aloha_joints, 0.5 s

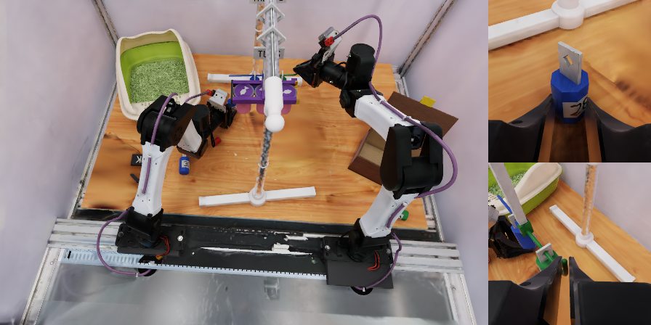R joints 10 103 72 22 -43 -7, 487 -105 248, 60 79 -11, 80 -60 2, 5. L joints -18 134 51 76 12 0, 489 107 22, 86 -50 -12, -50 -87 3, 31. Camera -193 27 921, 46 2 -89, 6 -100 1
[-0.318, 2.338, 0.888, 1.330, 0.206, 0.003, 0.36, 0.171, 1.789, 1.250, 0.387, -0.744, -0.126, 0.06]

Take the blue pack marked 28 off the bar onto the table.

[-0.321, 2.347, 0.888, 1.351, 0.201, 0.025, 0.62, 0.171, 1.789, 1.250, 0.386, -0.747, -0.124, 0.00]
